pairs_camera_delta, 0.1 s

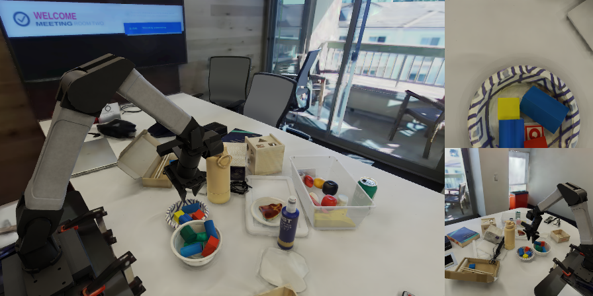R -105 154 771, -27 61 74, 76 -34 56, 41. Camera 633, -1 -89 -46

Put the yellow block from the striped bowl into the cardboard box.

position x=-12 y=+16 z=+3 rotation rx=-0.8 ry=-1.1 rz=+0.9
